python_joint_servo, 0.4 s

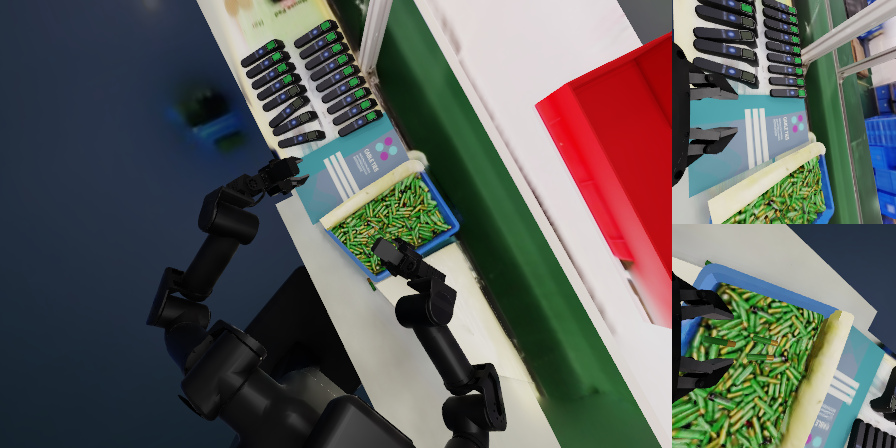R joints -42 -15 72 -96 14 59 58, 390 80 74, 4 38 -93, 99 12 9, 52. L joints 20 29 24 -121 -6 48 -50, 398 427 143, 67 -22 -71, -44 -89 -13, 38. Camera 305 219 1215, 4 3 -100, 64 -77 0
right.servo_j([-0.731, -0.254, 1.252, -1.680, 0.245, 1.033, 1.016])
right.gripper.move(0.052)
left.servo_j([0.356, 0.506, 0.425, -2.110, -0.104, 0.839, -0.880])
left.gripper.move(0.038)

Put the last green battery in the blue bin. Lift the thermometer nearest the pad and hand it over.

right.servo_j([-0.847, -0.316, 1.445, -1.778, 0.318, 0.924, 1.122])
right.gripper.move(0.056)
left.servo_j([0.318, 0.566, 0.392, -1.969, -0.110, 0.740, -0.894])
